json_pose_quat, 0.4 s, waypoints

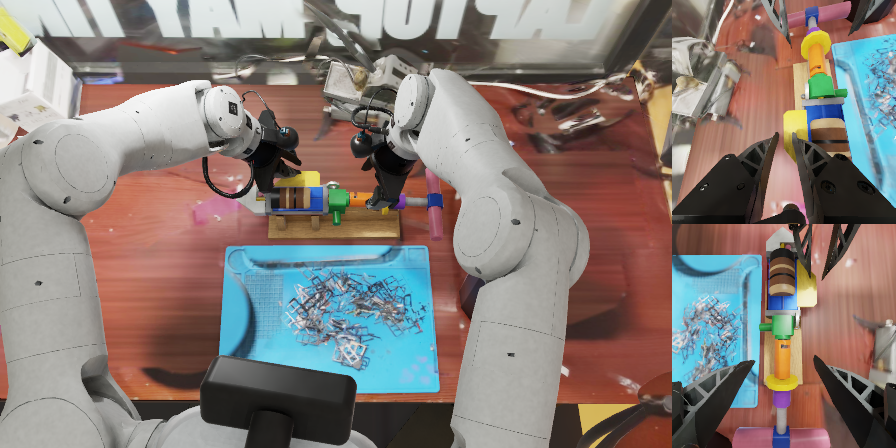R 529 -26 135, -6 32 -94, 98 17 -1, 80. L 558 111 115, 24 -45 -86, -97 -18 -18, 22. Camera 0 -62 1121, 41 7 -91, 17 -98 0
{"right": {"position": [0.529, -0.026, 0.135], "rotation": [0.130, -0.634, -0.755, -0.104], "gripper": 0.080}, "left": {"position": [0.558, 0.111, 0.115], "rotation": [0.092, 0.727, -0.634, 0.247], "gripper": 0.022}}

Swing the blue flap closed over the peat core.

{"left": {"position": [0.554, 0.123, 0.131], "rotation": [0.095, 0.727, -0.634, 0.247]}}
